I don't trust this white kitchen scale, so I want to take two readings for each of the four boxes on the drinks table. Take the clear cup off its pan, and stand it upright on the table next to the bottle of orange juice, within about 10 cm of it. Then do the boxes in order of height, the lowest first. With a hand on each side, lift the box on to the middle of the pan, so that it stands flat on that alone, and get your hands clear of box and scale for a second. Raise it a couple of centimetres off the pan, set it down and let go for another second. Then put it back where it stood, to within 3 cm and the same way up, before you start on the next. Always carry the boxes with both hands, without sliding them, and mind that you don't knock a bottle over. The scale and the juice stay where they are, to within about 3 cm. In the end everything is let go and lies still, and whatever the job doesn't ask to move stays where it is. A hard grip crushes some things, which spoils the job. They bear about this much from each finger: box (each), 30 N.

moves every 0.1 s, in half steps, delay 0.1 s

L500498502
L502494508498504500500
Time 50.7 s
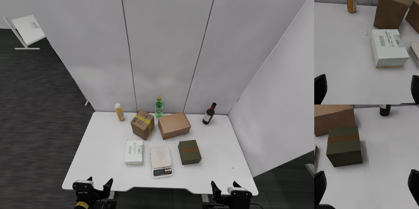C549 R579682286496551586600508500098 L433684291512558581599490493098

L505486518496508500500
L510478529492512500500
L515468543492516502500
L522462557492518502500
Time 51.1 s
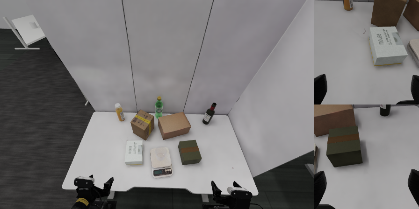C549 R579682286496551586600508500098 L434683293515562577599490488098

L530462568492522502500
L543464580490524505500
L557470587490528505500
L574480594490530507500
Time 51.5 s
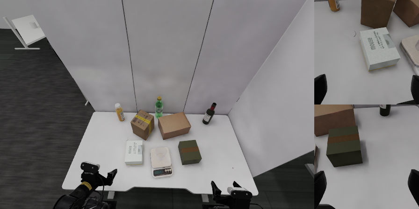C549 R579682286496551586600508500098 L439679304522568570597492477098

L596490594491536509500
L612502591491538509500
L624516587491536511500
L635530576493536510500
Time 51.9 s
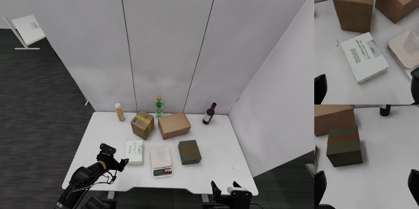C549 R579682286496551586600508500098 L454679318531575558590495458098

L642540561493536510500
L643548547495534508500
L642554531497534508500
L633556518496530506500
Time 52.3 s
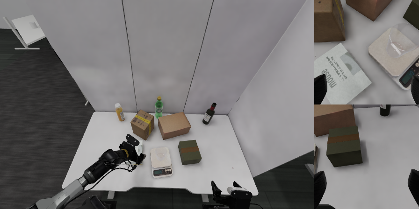C549 R579682286496551586600508500098 L477688327536582545580498440098

L621554509498528506500
L600548502498522504500
L580538499500518502500
L554524499500512500500
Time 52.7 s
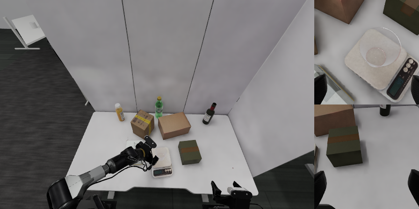C549 R579682286496551586600508500098 L494698328538585537569500428098

L532508502502506498500
L518498503
L514496503
L512496503
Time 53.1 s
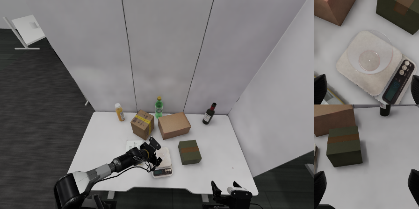C549 R579682286496551586600508500098 L498700327539585536567501426098

L512496503
L512496503
L508496503
L506498502
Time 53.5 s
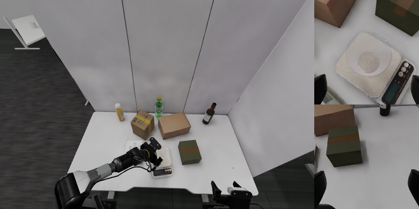C549 R579682286496551586600508500098 L499700328539585536567501426098

hold
hold
hold
hold
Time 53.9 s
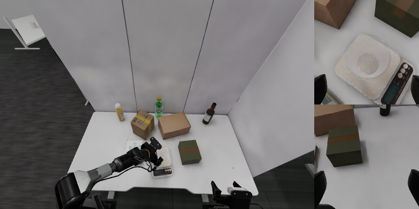C549 R579682286496551586600508500098 L500700328540584536567500426098

L511520509
L521538517
L530556524
L530564530
L530566532
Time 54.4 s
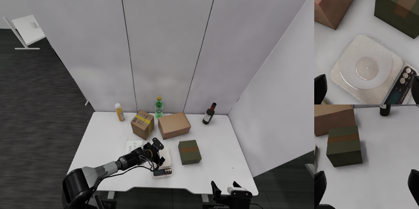C549 R579682286496551586600508500098 L503707330540585536566501425098

L530562534
L518540525
L507518516500498498495
L499502510500498500495
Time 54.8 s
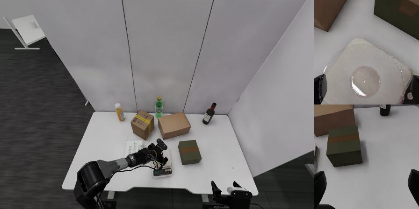C549 R579682286496551586600508500098 L508717334540585535566500425097

L497498508500498500492
L494500506500498500492
L492502504500498500492
L494502502500498500492
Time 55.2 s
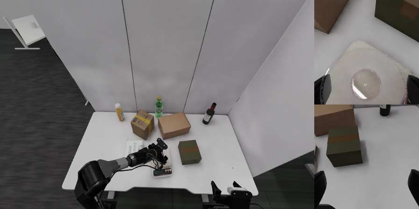C549 R579682286496551586600508500098 L509716335540584536566500425087

L496502500500500500492
L496502498500500500492
L496502498500500500492
L498502498500500500492
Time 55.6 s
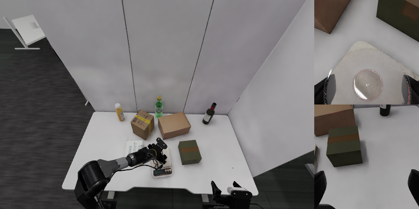C549 R579682286496551586600508500098 L508716335540584536567500425075

L498500498500500500492
L498500498500500502495
L498500498500500502495
L498486498500500500506
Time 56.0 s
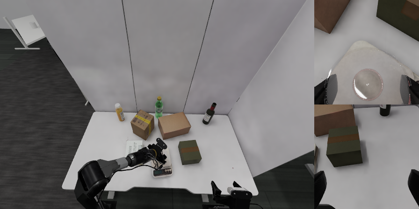C549 R579682286496551586600508500098 L508716335540584536567500426073

L498470498
L498438496
L502406498
L506420502
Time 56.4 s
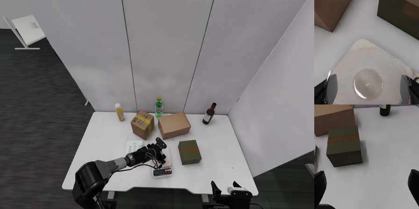C549 R579682286496551586600508500098 L507712335539585536567501426073

L508450500
L508478496
L506486496
L508486498
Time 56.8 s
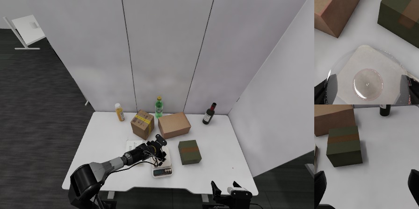C549 R579682286496551586600508500098 L507706335539585536567501426073

L508486500
L506490500
L502494500
hold
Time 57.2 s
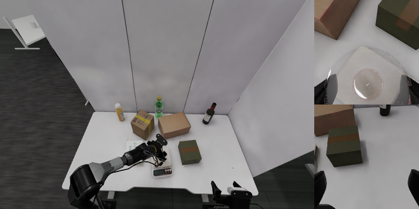C549 R579682286496551586600508500098 L508704335540584536567501426073

hold
hold
L477490515500494500500
L454478531500486500500
L436470540498480502500
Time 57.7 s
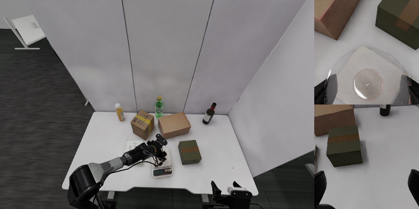C549 R579682286496551586600508500098 L507703335540584537567500426073

L427468547498478502500
L425468545500478502500
L424468543500478500500
L424470543500476500500
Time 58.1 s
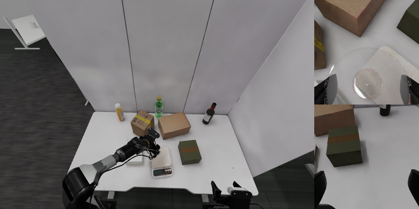C549 R579682286496551586600508500098 L495697343535584541576501435073

L424470543498476500500
L424472543498476500500
L424474541498478500500
L422476541500476500500
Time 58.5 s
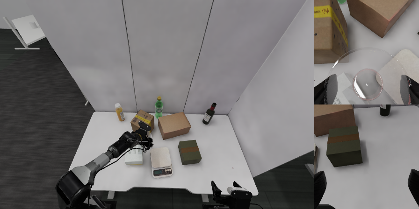C549 R579682286496551586600508500098 L483692350529584545584500445073

L422478541500476502500
L420480543500476502500
L420482543500476500500
L419484543500474500500
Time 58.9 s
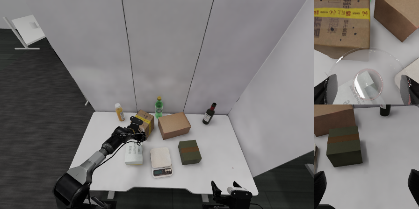C549 R579682286496551586600508500098 L472688356523584549590501456073

L420486543498474500500
L421490545498474500500
L421498547498474500500
L423512547496476500500
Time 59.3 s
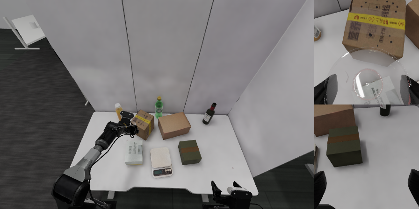C549 R579682286496551586600508500098 L459683363516583553595501470073

L423518549496476500500
L425524553496478500500
L425528555496478502500
L431536556496480502500
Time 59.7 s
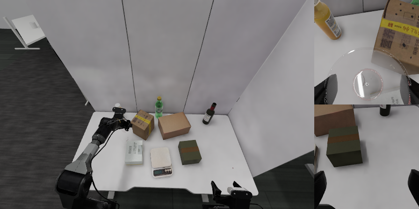C549 R579682286496551586600508500098 L447684371509584554598500482073

L433542556498482500500
L439550558498484500500
L442554560500484500500
L450560559500486500500
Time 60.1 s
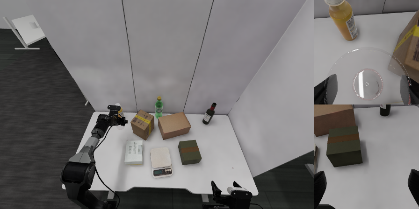C549 R579682286496551586600508500098 L437690380504585553600501492073

L454562559500488500500
L457568557500490500500
L459572555502490500500
L461574552502490500500
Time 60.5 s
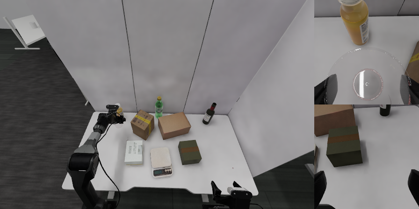C549 R579682286496551586600508500098 L431700388501585553600501498073

L461574550502490500500
L463572546502492500500
L464566538502492500500
L470556532502494500500
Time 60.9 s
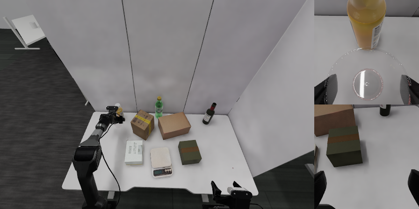C549 R579682286496551586600508500098 L426711395499585553600501501073

L479548521
L487542513
L490538507
L490532503
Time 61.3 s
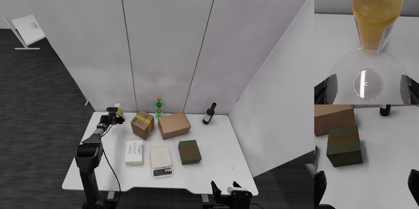C549 R579682286496551586600508500098 L424717399498584554600501503073

L490534499
L490536497
L490536497
L490538497
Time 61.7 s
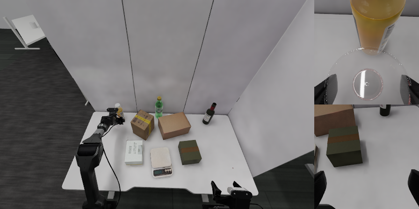C549 R579682286496551586600508500098 L424719399498584555600501503073

L490538497
L490534497
L490528497498496500526
L490524495498496500526
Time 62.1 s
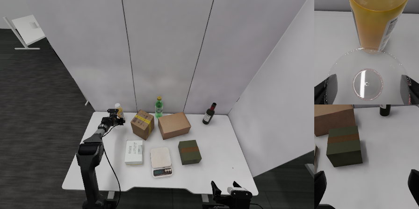C549 R579682286496551586600508500098 L424722399498584554600500502078

L490522495498498500515
L490522495
L490522495
L492518495
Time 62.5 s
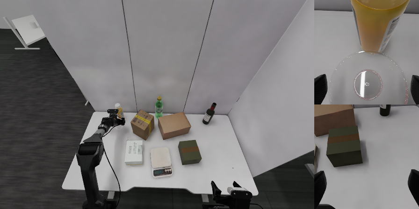C549 R579682286496551586600508500098 L424723399498584555600500503097

L496514496
L498506498
hold
hold
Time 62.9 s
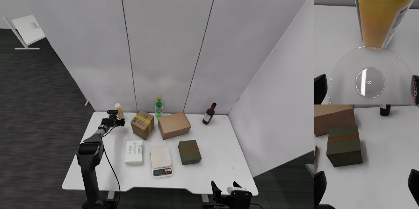C549 R579682286496551586600508500098 L423725399498584554600500504097

hold
R479508515496484500462 L500472492
R458514531492470498462 L501442482
R441520544488458497476 L502418474
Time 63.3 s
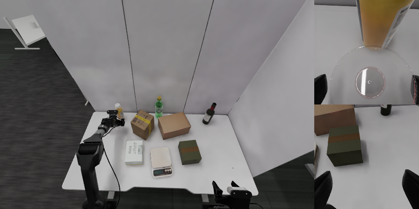C549 R578682286494553585600507503074 L423724398498584554600500504097

R433520550488454497495 L502404472
R431520550488454497500 L506432464496490492495
R431520550488456497500 L509462455491480483495
R429520548490458495500 L513486451487472477492
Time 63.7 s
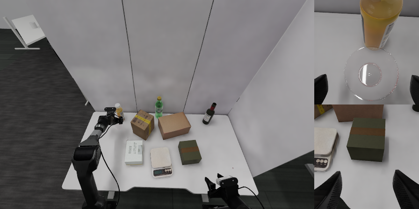C549 R567686294474560575596507527060 L423712394498585553600499506095

R429522548490460495500 L517498447484470473492
R429522548492462495500 L519498449486470473492
R429522546492462495500 L519498451486470473492
R429520546494464494500 L519498453486470473492
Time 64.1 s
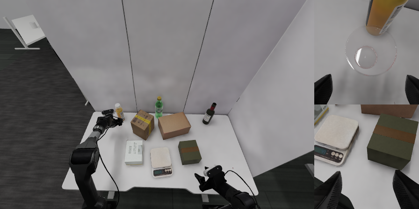C549 R556691301460567562587507549060 L424712386500589546597488522083

R429514546496464494500 L521498453486468471492
R427512549500468494500 L521498451486468471492
R427512549500468492500 L521498451486468473492
R427514549500470492500 L521500453484468473492
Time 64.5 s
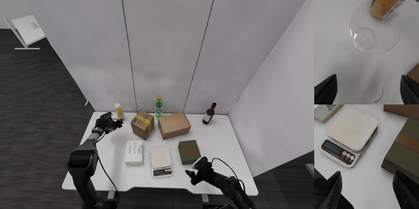C549 R544695307452573549576507565060 L427713379506591540589477539072

R429514548500470492500 L521500453484470473492
R427516547502472494500 L521500453484470473493
R427518547502472494500 L521500453484468473500
R427518545502472494500 L521500453484468475500
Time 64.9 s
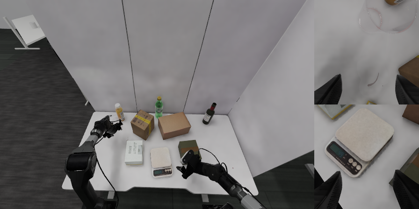C549 R533700314448577538564505577060 L430715372512593534577470556062

R429518544502472494500 L521500453484468475500
R429520544502472494500 L521500451484468475500
R428520542502472494500 L523500450484468473500
R428520542502472496500 L523500452482470473500
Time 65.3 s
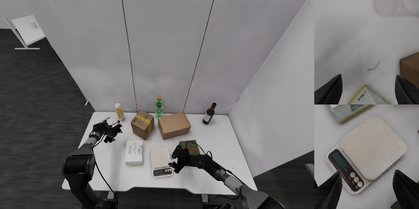C549 R521704321446580528551504586060 L432716365517594529562467571061

R428520540502472496500 L523498454482470475500
R428522537500470498500 L523498452482470475500
R428524533498470498500 L523498452482468475500
R428524531498468498500 L523498452482468475500
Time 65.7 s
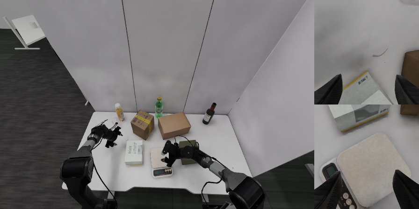C549 R510708329445581521537502593060 L435717358524594524545467583061

R426524531500468500500 L523498452482468475500
R428524531500468500500 L523498452482470475500
R428524529500468500500 L525498452482470475500
R433522526500470502500 L523496456483472477500
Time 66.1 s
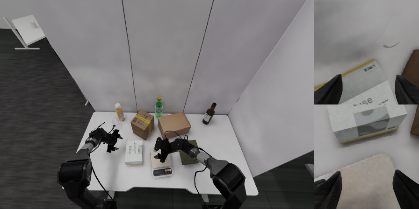C549 R498713336442581512521501598060 L437718351531593521525470592061

R441520520500472502500 L522496461483474479500
R453516515500478502500 L520494467487480481500
R468508508500484502500 L517494477491486487500
R474504506500488502500 L515494481493490488500
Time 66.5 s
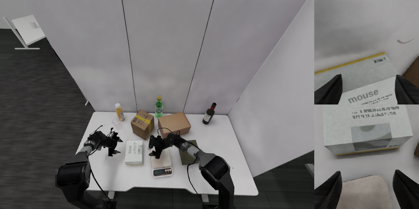C549 R490717340441581505508500600060 L440719346537591519510476597061

R476504503498488502500 L513494481493490490500
R474504504498490502500 L513494481493490490500
R478504501498490502500 L513494483493492490500
R480504501500490502500 L511492485493492490500
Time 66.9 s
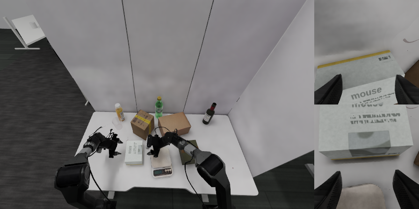C549 R486718342441580502503499600060 L441719344539590519504478598061

R480502501500490502500 L511492485493494490500
R480502501500492502500 L513494485493494490500
R482502501498492502500 L513494485494494492500
R488500499498494502500 L511492487496496492500
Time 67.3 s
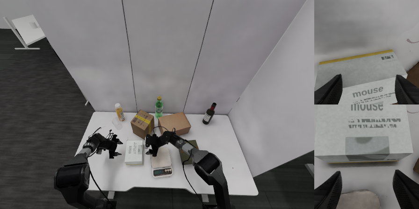C549 R484719344440580501499498600060 L441719343541590518499481598061

R492498495 L509492489498498494500
R496496494 L509492491
R496496494 L510492493
R496496494 L508492494
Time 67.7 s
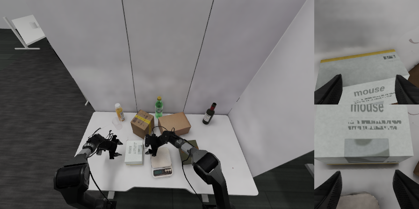C549 R483720344440580500498498600060 L441720342541589518498481598061

R496496494 L508490494
R496496496 L508492494
R496498496 L506496496
hold
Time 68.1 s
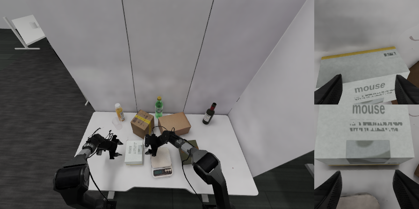C549 R483719343439580499497499600060 L442718342542589518497482598061

hold
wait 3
R504516500 L500518502
R506534498498500498500 L502536504
R498548498 L508554507
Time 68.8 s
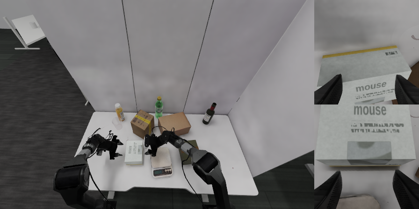C549 R482720343439579498496499600060 L443719341543588517497482598061

R490556499 L513566509
R480548503 L522556507
R474536504 L528544506
R474518504 L526526504
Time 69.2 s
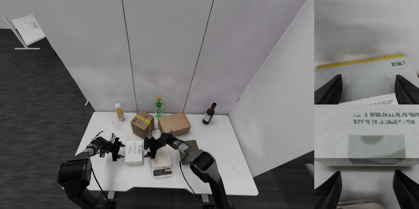C549 R481728341440580495495502600060 L445727342543588518496482598061

R476502507 L522516503
R482494507504504502500 L516510501498502500500
R486492507504504502500 L514510497
R484490503506502504500 L520508493496504496500
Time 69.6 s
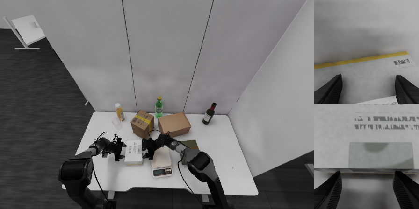C549 R478730341441580495495502600060 L448729342543588518497481598061

R480488501506500504500 L523506491494504494500
R476486497506500506500 L527506488494506494500
R472484496506500506500 L531504486492506493500
R472468496506500506500 L531492486492506493500
R472452498506500508500 L529482488494506494500
R472430496506500508500 L527458488494506494500
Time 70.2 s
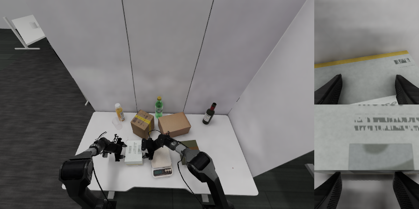C549 R477730341441580495495502600060 L448728342543588518496482598061

R474412496506500508500 L527438490496508494500
R474398494506500508500 L527426490496508494500
R474396494506500508500 L527424488496508494500
R473420492506500508500 L527446488496508494500
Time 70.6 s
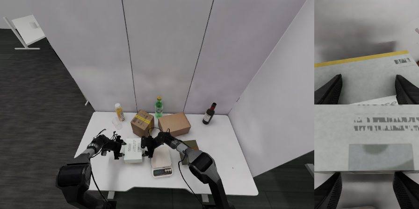C549 R477721341441581496495502600060 L448720342543588519496481598061

R473444492506500508500 L525472486496508494500
R471460492504500508500 L525488488494506494500
R472466494505500510500 L525494488496506496500
R472466496507500510500 L525494490496506496500
